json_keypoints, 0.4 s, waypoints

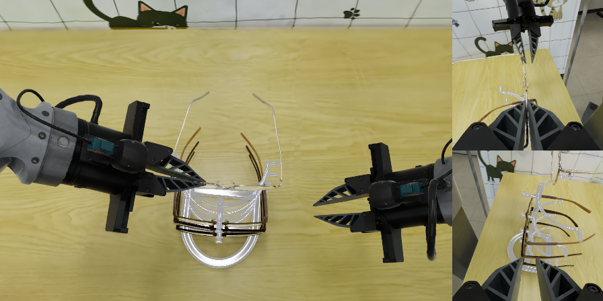R 223 -136 246, 2 77 -64, 100 4 8, 13. L 242 27 316, -4 -82 -58, -99 12 -10, 2. Camera 99 -10 849, 32 0 -95, 0 -100 0
{"right": {"points": [220.3, -228.7, 322.0, 206.7, -136.8, 244.3, 239.1, -135.5, 246.9]}, "left": {"points": [246.4, 124.8, 384.7, 230.8, 28.0, 314.6, 252.2, 25.5, 316.7]}}

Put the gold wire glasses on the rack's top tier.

{"right": {"points": [219.9, -227.9, 322.5, 206.8, -135.9, 244.9, 238.4, -134.8, 247.4]}, "left": {"points": [233.8, 127.5, 376.5, 218.9, 30.5, 306.7, 238.7, 28.1, 308.7]}}
